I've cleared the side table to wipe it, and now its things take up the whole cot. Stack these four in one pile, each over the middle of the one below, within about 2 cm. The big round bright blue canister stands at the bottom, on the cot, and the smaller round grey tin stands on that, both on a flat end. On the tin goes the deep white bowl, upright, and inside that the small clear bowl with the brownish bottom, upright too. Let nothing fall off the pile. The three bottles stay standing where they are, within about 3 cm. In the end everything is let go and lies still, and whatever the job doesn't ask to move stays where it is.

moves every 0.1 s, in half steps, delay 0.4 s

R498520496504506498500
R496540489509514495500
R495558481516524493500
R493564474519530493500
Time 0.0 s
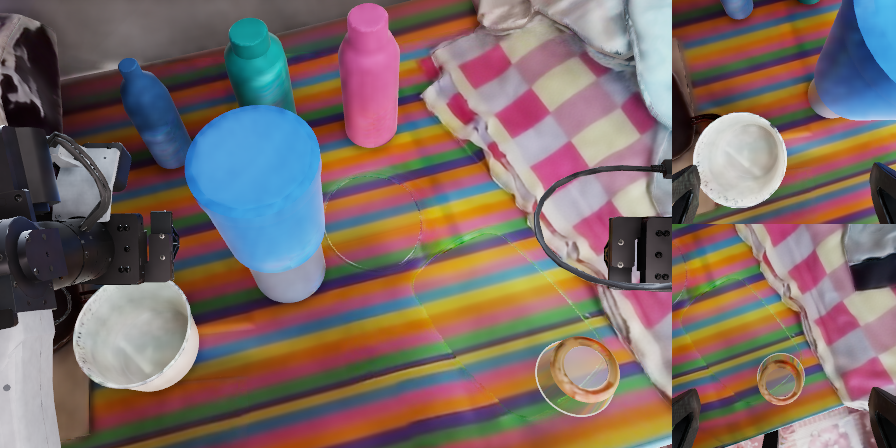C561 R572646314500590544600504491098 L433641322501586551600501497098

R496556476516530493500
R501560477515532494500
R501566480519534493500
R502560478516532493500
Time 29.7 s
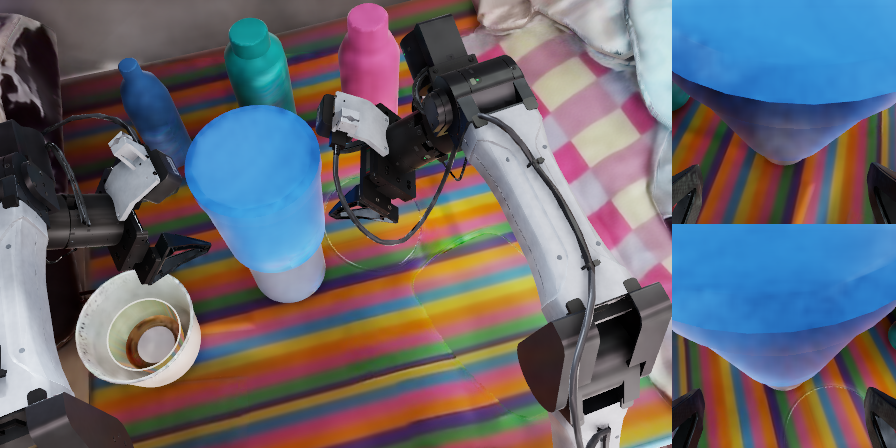C561 R487657349424565499503505600094 L443656338565565538550501414095

R460512492 L543508507
R464504491 L541498503497494500500
R471496497500506497500 L534492500496492502500
R474498497500506497500 L531490500496492502500
R475496492 L524492499496496499500
R478494489 L521492497
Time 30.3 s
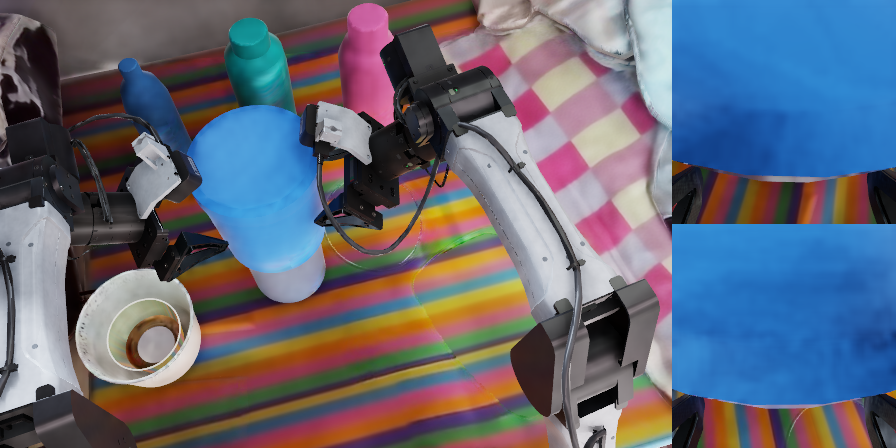C561 R482659348424565497501505600094 L448659340567565537548502412095

R479478485 L524476494
R480464483 L524460494
R484444476 L527442486
R488428474502498507500 L531424484504502495500
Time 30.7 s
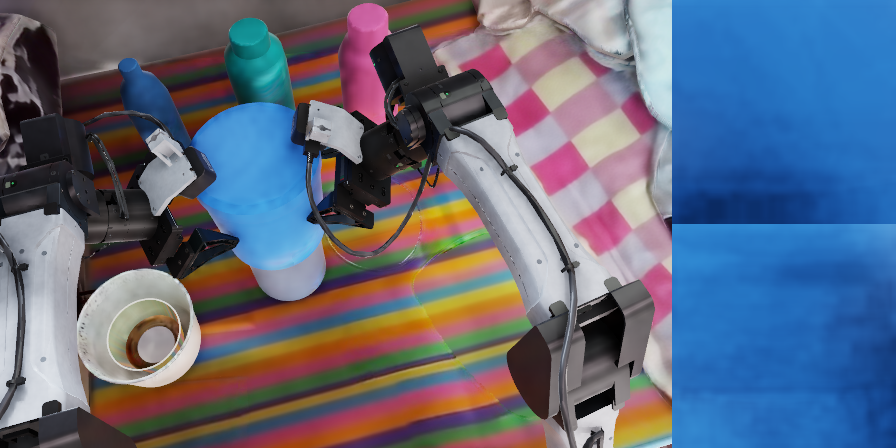C561 R481660350425566501504504600094 L450659341563567539551502414096

R499420457504498508500 L543418468508502494500
R507418438505498509500 L551416451511504493500
R506424443507496511500 L548424454512504492500
R514422431508496512500 L556434442511506491500
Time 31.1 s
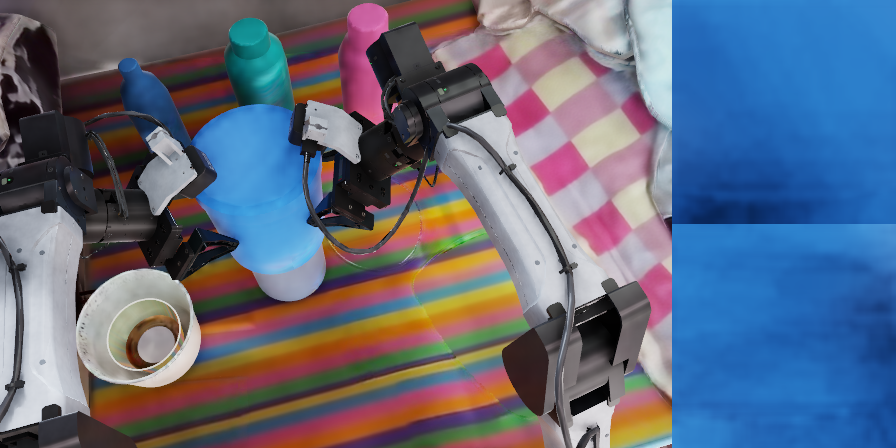C561 R481658348427569499505507600094 L451657339562569537552499414096

R521436419507496511500 L562448432507506488500
R519444417505496512500 L565460429505506488500
R521450416508496512500 L566470424503506487500
R523458413508494515500 L565482422503504487500
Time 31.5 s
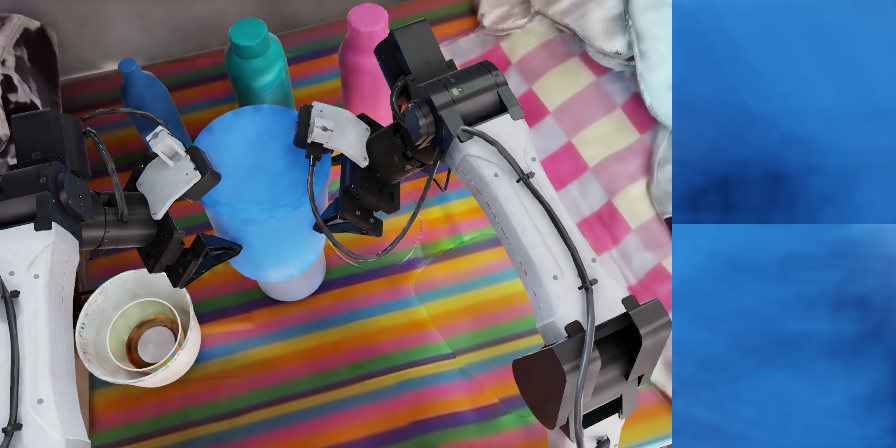C561 R484653342428570499506508600094 L454650333560570538553501415096

R519462417507494514500 L563488428502504486500
R518470419507494516500 L560498428500504484500
R515482419507494516500 L560508428499504486500
R513486422504494517500 L556514432497504485500
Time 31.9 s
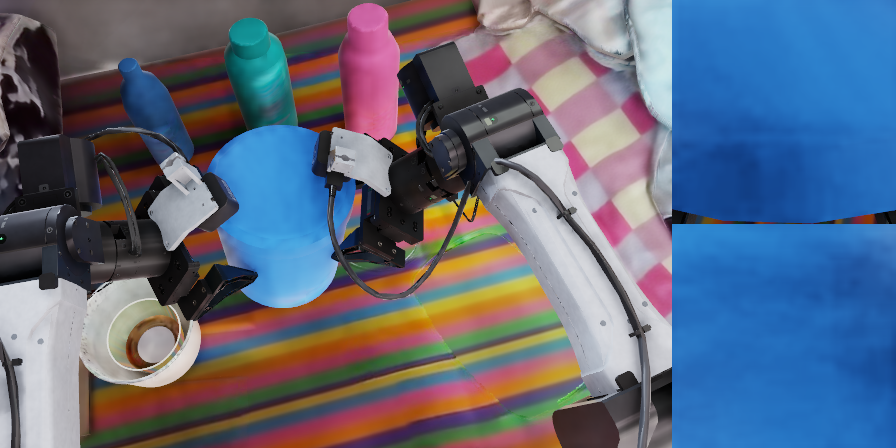C561 R490652331429571499507508599094 L460647322559570540552504415096

R509496427504492517500 L553522437497504485500
R508506431505492519500 L551534441496504483500
R504508436503492518500 L548534446494504485500
R499514442502492520500 L544540451494504485500
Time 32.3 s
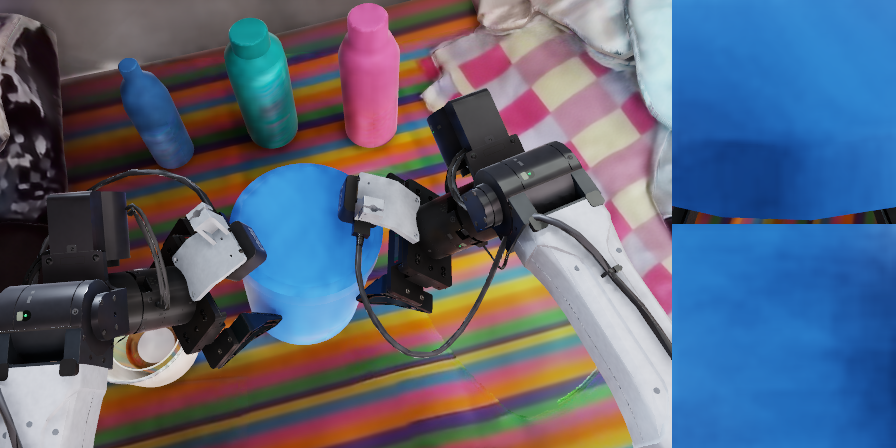C561 R497655320430572500508507599094 L466651311559570541552506415096

R497520448505492519500 L541548456496504486500
R494518451502492520500 L538546461494504485500
R489522457502492520500 L534550466493504484500
R487526463503492521500 L532552472494504485500
